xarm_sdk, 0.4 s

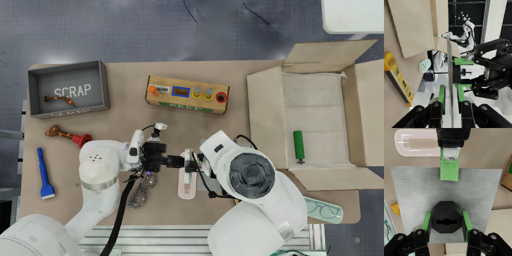R 418 -87 179, 0 2 -100, 100 -7 0, 49. L 424 -14 161, -7 -100 0, 0 0 100, 21. Camera 445 -2 904, 11 1 -99, 1 -100 -1
right.set_servo_cartesian([418.1, -86.6, 179.1, -179.9, -1.3, 86.1])
right.set_gripper_position(478)
left.set_servo_cartesian([424.2, -14.2, 160.9, 89.7, 0.0, -4.2])
left.set_gripper_position(208)

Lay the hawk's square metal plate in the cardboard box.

right.set_servo_cartesian([418.0, -86.5, 179.3, -179.9, -1.3, 86.2])
right.set_gripper_position(87)
left.set_servo_cartesian([424.6, 6.5, 161.7, 89.6, 0.0, -4.6])
left.set_gripper_position(205)
